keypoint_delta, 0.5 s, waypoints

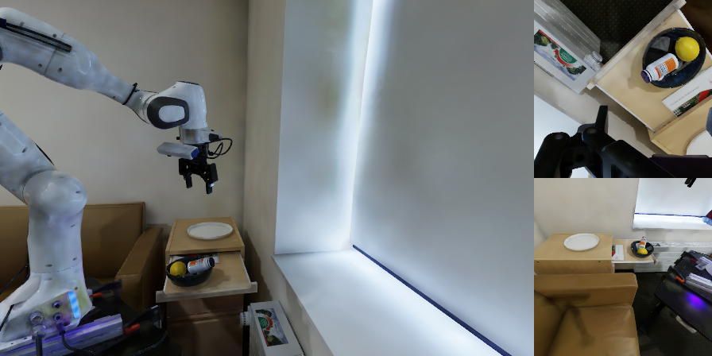R -223 187 913, 3 97 22, -85 -9 51, 84. Camera 609, 0 15 99, 100 -3 0

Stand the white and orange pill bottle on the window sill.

R516540547465509470502494513
